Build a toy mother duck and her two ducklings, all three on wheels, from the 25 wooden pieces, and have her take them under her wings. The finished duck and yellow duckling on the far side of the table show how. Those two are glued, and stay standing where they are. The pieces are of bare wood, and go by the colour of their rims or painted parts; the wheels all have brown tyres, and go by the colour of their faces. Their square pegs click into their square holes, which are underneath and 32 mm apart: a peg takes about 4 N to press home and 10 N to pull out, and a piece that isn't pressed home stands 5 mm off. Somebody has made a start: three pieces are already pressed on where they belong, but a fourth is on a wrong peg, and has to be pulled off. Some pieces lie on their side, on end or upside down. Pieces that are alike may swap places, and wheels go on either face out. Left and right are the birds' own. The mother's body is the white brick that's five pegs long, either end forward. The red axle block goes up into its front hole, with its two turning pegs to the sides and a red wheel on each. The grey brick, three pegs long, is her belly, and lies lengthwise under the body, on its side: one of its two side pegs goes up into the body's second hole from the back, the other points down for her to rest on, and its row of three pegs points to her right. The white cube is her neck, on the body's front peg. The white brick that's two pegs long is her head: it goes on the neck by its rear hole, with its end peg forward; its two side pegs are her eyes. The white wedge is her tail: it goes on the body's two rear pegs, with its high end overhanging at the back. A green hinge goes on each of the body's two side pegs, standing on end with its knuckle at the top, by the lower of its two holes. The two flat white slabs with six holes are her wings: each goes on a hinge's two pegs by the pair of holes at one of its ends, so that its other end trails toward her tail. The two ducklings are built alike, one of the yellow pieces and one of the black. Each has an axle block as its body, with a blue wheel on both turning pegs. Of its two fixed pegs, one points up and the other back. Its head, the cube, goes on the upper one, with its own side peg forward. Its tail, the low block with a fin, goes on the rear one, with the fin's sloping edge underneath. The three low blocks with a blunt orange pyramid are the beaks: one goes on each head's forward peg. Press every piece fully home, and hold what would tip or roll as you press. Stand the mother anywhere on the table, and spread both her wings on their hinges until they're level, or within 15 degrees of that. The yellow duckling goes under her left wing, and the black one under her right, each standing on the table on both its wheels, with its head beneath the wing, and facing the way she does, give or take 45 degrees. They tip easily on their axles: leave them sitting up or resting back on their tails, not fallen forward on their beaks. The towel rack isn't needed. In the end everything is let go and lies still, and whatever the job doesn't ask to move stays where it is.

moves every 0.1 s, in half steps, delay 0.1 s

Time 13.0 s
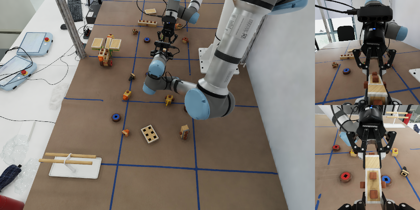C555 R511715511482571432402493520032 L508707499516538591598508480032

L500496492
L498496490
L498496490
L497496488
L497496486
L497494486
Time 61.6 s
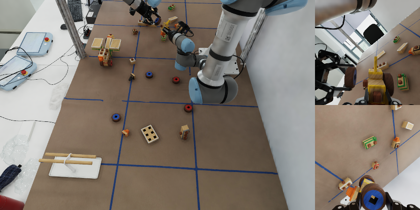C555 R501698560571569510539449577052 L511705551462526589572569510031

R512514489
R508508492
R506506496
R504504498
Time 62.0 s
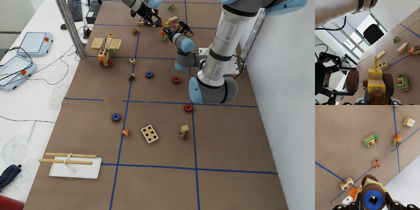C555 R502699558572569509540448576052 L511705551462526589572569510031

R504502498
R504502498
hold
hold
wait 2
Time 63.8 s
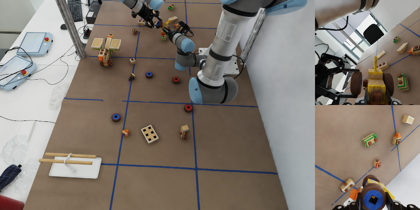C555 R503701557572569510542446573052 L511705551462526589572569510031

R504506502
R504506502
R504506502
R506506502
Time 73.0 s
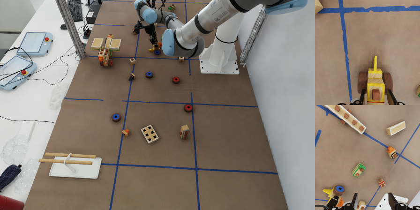C555 R504699600541590482584471545058 L496737551532595497506502600045

R539524518491414514494 L480452499
R547530522489394517500 L474434499
R553534525487380517500 L472426503
R557538527487372517500 L472424503
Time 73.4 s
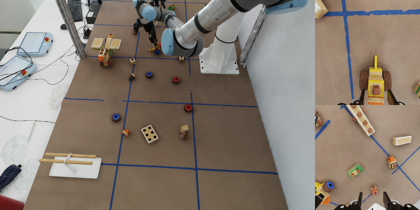C555 R509701602539592492567477571045 L495733551532595496506502600045

R557538527487368513500 L476436503
R557538527487366511500 L480448501
R557538527488366509500 L486464501
R557538527488364507500 L490476500
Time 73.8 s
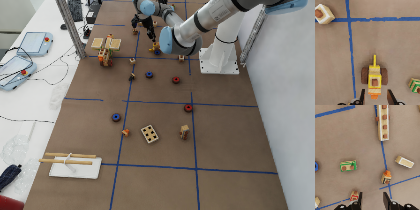C555 R515706605534594507522485597045 L492725551532595496506502600045

R557538527488364505500 L492486500
R557538527490364502500 L494490500
R557538525490364500500 L494494500
R557538525492364498500 L496496500
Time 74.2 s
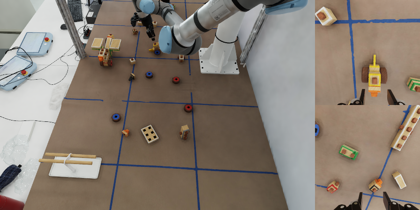C555 R523712609523595520460490591045 L491723551532595496505502600045

R557538525494364498500
R557538525496364498500
R557536525498364496500
R557536525500364496500
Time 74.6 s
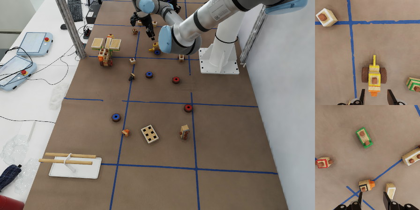C555 R529716612511596527421492561045 L491722551532595497505502600045

R557536523502364496500
R557538523504364496500
R557538523506364496500
R559538523508364498500
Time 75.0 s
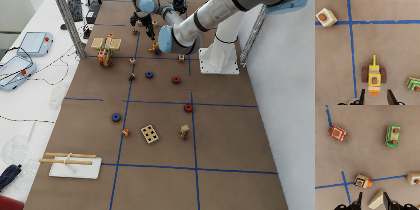C555 R537721616495595529400494502045 L491722551532595497505502600045

R557540525512364497500
R557544525514364499500
R555550525516366499500
R551558528516368501500
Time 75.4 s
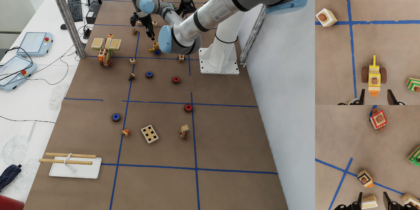C555 R543726619481594527412496453045 L491722551532595497505502600045

R537560524514396501500
R523560523512422501500
R511550517508452502500
R503540512504472502500
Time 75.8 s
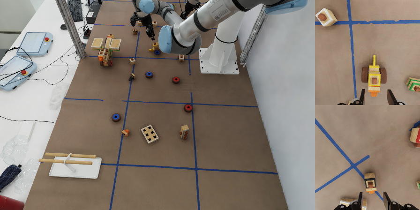C555 R548733622469593521442499419045 L491723551532595497505502600045

R498526508502486502500
R498516504500492500500
R498508504
R500504502
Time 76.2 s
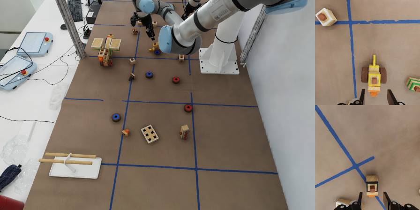C555 R548736623467592520449500414045 L491723551532595497505502600045

hold
hold
hold
hold
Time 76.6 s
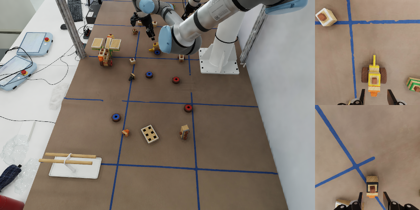C555 R548737623467593519450500414045 L491723551532595497505502600045

R498510500
R496520500502500502500
R490536500
R486550501
R480558503
R478562507
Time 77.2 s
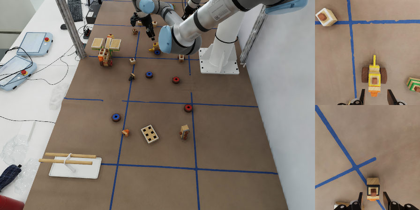C555 R548741623467592520450501414045 L491723551532595497505502600045

R478558507
R480552507
R484540505
R488532503
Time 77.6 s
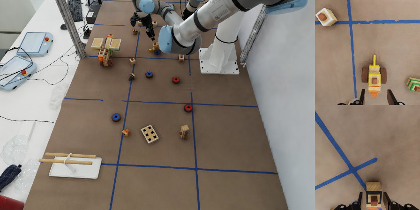C555 R545748625467592520450501414045 L491723551532595497505502600045

R492522500
R494514500
R496508498
R498504498
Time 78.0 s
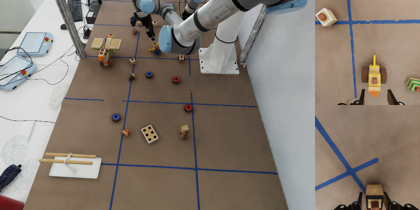C555 R544751625467592520450501414045 L491723551532595497505502600045

R500502496500500500460
R500500496500500500460
R500500496500500500460
hold
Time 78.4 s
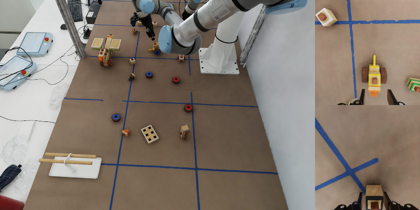C555 R544751625467592520450501414038 L491723551532595497505502600045

R500500498500500500468
R500498498500500500468
R500498498500500500468
R500500500
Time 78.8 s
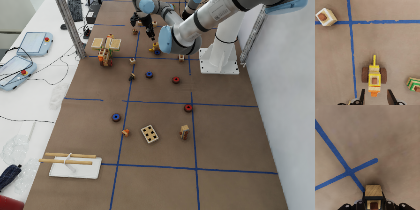C555 R544751625467592520450501414032 L491723551532595497505502600045

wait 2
R500494500
R502488500
R500468500
R498450500
R470430495500492500490
R441414491500486500490
R395416481500474500490
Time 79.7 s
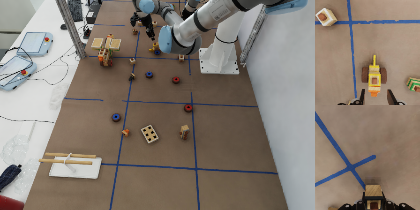C555 R543746624466592520451501413032 L491723551532595497505502600045

R357424475500466500490
R326440466500458500490
R304452461500452500490
R294464462500450500490
